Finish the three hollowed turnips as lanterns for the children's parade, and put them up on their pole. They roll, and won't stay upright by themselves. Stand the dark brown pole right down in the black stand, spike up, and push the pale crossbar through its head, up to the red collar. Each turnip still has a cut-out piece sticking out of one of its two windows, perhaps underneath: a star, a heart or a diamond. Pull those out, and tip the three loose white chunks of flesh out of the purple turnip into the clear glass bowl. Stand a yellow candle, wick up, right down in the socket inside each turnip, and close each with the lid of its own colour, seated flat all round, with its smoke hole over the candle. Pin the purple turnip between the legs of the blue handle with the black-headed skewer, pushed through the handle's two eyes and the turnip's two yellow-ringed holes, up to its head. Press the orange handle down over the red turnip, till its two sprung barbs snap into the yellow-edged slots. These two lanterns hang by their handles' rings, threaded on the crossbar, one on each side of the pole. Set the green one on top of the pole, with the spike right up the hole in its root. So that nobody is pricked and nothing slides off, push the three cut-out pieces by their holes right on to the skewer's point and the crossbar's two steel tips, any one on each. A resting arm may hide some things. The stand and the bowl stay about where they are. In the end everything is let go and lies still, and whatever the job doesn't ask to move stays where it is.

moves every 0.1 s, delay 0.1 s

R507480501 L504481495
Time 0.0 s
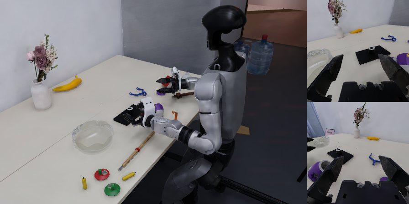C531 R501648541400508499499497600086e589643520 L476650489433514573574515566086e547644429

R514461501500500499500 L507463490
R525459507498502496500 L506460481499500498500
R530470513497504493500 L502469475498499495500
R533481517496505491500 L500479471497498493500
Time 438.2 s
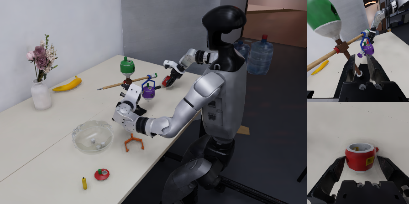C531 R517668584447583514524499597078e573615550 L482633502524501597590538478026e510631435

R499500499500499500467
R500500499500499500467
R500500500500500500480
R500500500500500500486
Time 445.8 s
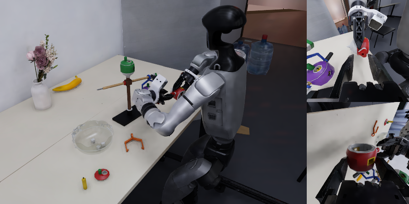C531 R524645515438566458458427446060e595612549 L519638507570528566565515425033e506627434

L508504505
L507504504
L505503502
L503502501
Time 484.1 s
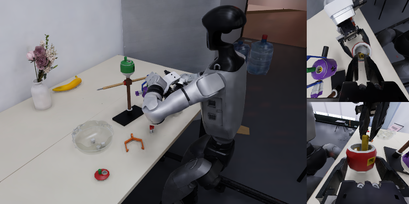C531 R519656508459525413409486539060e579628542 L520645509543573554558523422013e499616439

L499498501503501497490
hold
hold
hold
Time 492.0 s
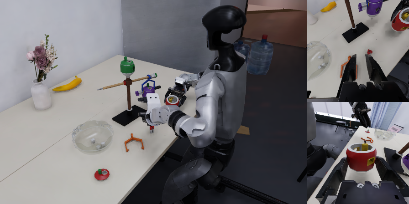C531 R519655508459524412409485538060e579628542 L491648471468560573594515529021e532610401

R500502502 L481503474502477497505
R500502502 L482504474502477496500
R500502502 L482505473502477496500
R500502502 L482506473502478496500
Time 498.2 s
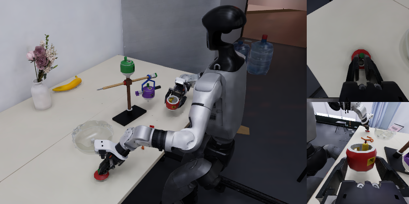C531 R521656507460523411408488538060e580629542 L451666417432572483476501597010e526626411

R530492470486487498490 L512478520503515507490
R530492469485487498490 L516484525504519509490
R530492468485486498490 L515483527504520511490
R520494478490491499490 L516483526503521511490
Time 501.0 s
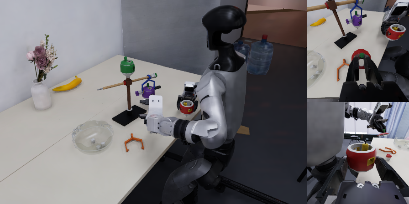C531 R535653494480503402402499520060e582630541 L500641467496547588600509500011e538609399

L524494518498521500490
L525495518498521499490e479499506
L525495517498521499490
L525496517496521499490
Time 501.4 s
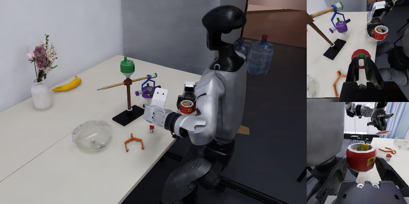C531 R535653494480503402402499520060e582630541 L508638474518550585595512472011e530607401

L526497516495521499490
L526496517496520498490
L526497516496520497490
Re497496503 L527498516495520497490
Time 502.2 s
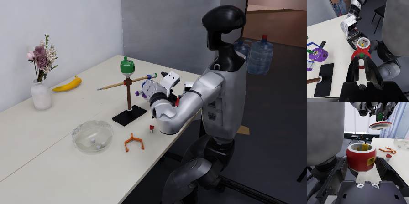C531 R535653494480503402402499520060e582629542 L524633488554559560566513426011e509608415

L524501513491520501490
L516503508493513500490
L513502507493510500490
L511500508494509501490
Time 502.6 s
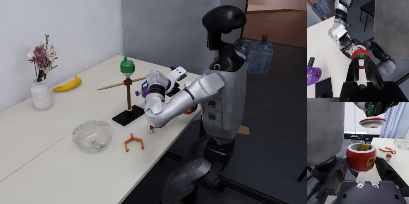C531 R535653494480503402402499520060e582629542 L532632492565564542548508413011e501611428

L512497510496510502490
L509500508496508501490
L507502506497506501490
L505505506498504501490
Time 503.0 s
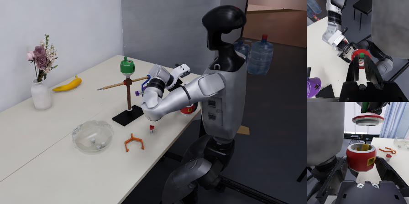C531 R535653494480503402402499520060e582629542 L536632495567567532538506408011e498611436

L504506505498504501490
L504505506499504501490
L504505506499504501490
L504504505500504501490
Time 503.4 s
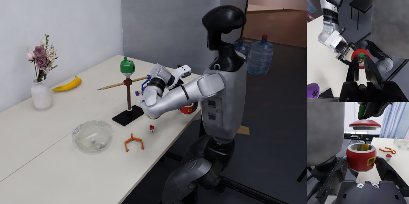C531 R535653494480503402402499520060e582629542 L537634496568568527534504406011e498612440

L502501504
L501499502
L501498502
L501498502
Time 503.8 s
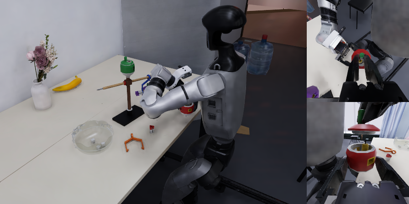C531 R535653494480503402402499520060e582629542 L538635497568568525532503405011e497612441

L501498502
L501498502
L501498502
L501498502
L501499502
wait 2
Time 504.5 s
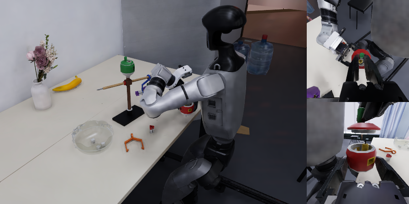C531 R535653494480503402402499520060e582629542 L538635497568569525531504405011e497612442

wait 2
L501503501500499501490
L501506501
L502506501500499502490
L503507500
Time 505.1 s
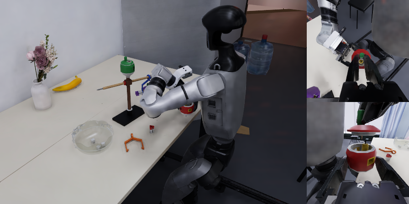C531 R535653494480503402402499520060e582629542 L538635498568569525532504405011e497612442

L503508500500499502490
L502507500
L502504500
L502502499
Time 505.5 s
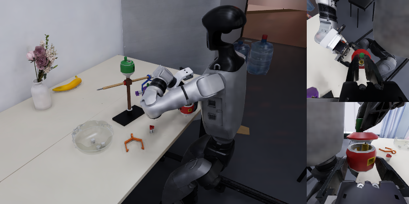C531 R535653494480503402402499520060e582629542 L538638498566570526532505406011e498613442

L501501499
hold
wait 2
L501502498
L501503498
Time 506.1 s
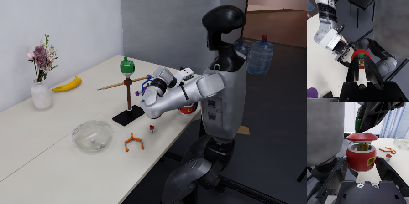C531 R535653494480503402402499520060e582629542 L539638498566570526532505406011e498613442

L501503499
L500503500
L500503500
L500503500
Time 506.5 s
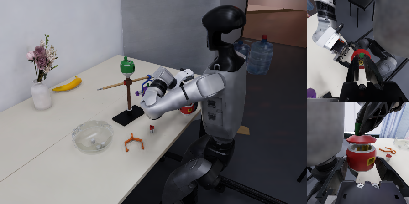C531 R535653494480503402402499520060e582629542 L539639497566571526532505405011e498614442

L500503500
L500503500
L500503500
L500503501
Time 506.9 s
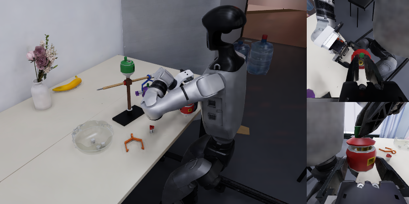C531 R535653494480503402402499520060e582629542 L539640497566571526532505405011e498614442

L500504501
L500505501
L500505500
L500504501
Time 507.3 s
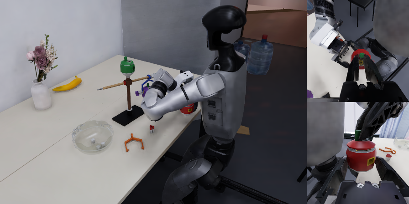C531 R535653494480503402402499520060e582629542 L539641497566571526532505406011e498615441

L500502501
L500501500
hold
hold
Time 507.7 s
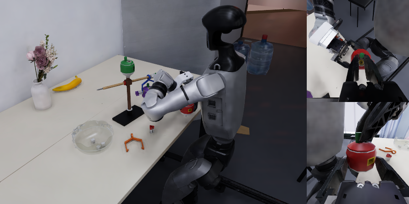C531 R535653494480503402402499520060e582629542 L539642498566571526532505405011e498615441

L501501500500501500517
L500501500500501500517
L500501500500500500513
hold
hold
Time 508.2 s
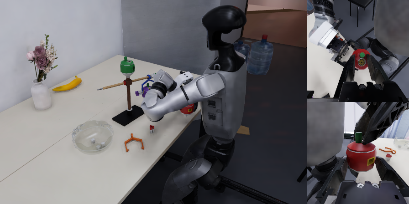C531 R535653494480503402402499520060e582629542 L539642498566571526532505405026e498615441

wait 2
L495487497
L489473494
L483476490500503504500
L480486487500505506500
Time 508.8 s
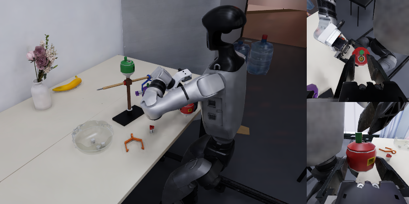C531 R535653494480503402402499520060e582629542 L536638496564572526532505406026e498612440

L474502484501508510500
L468511484501509514500
L475511488501508512500e501487487
L475513486501508512500e501486488
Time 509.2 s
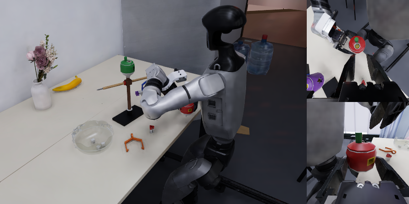C531 R535653494480503402402499520060e582629542 L527638491557579521523508403026e498609435

L472515484501509513500
L477514487501508510500
L475514486500508512500
L471516483500508513500e502490491
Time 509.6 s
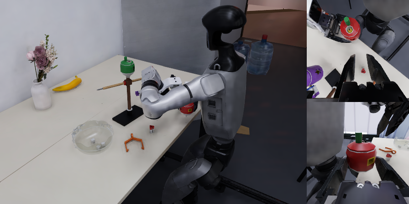C531 R535653494480503402402499520060e582629542 L519643485547587516512512401026e498605431

L475513486500507512500e502488492
L475514486500508512500
L473516484500509513500
L474513486500507511500
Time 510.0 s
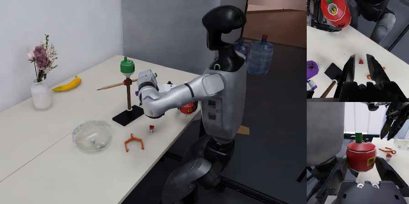C531 R535653494480503402402499520060e582629542 L510648480535593512501512401026e499603428

L474513485501508511500
L471515484501508513500
L475513485500507512500e502493495
L474512486500507512500e501493497
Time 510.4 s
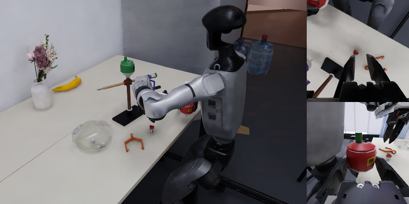C531 R535653494480503402402499520060e582629542 L501653474522597510490512401026e500602426

L475512485500507511500
L476514484500506510500
L484508490500504507500
L486506492500503506500
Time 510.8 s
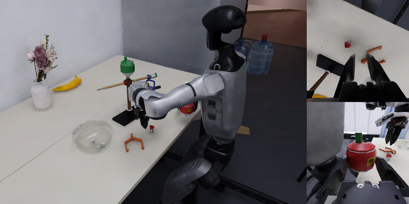C531 R535653494480503402402499520060e582629542 L493657470510599509480511403026e501601425

L486506493500503506500
L486506492499503506500
L487505493500502505500
L490503494500502504500
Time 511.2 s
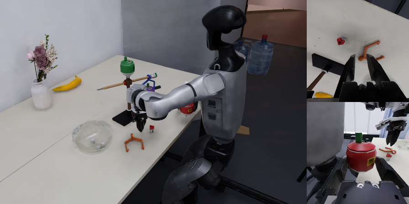C531 R535653494480503402402499520060e582629542 L489660467504600508475509403026e501601424

L491503494500501504500
L491502495500501504500
L490503495500501504500
L491502496500501503500
